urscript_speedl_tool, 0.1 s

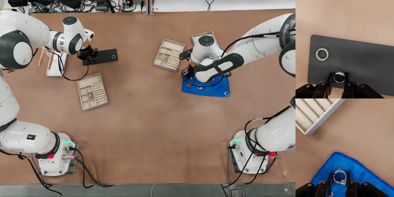R 263 1019 535, 0 100 0, 89 0 45, 28. L -391 1021 664, 0 100 0, 95 0 31, 24. Camera 1035, -1 93 35, 100 1 0

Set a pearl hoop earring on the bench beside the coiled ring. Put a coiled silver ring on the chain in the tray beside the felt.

speedl(in_tool([0.000, 0.000, 0.000, 0.00, 0.00, 0.00]), a=5) # right
rq_move(255) # right
speedl(in_tool([0.000, 0.000, 0.000, 0.00, 0.00, 0.00]), a=5) # left
rq_move(255) # left
